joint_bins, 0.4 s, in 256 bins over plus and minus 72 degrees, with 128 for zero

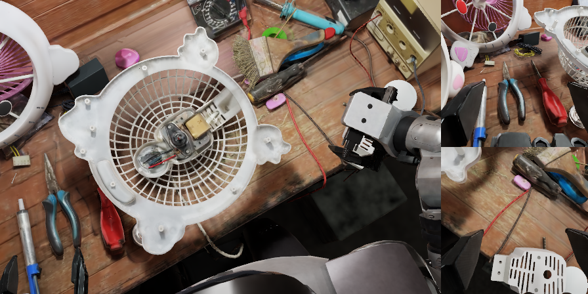R joints 16 -33 -30 -26 -10 28 70, 198 -264 108, 55 31 -77, 70 -68 22, 81. L joints 45 9 24 -34 -21 1 -39, 161 209 127, 92 -25 -30, -25 -97 3, 81. Camera 67 -11 778, 23 -9 -97, -36 -93 0

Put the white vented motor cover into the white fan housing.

123 115 138 145 121 103 129 255 128 128 128 128 128 128 128 255
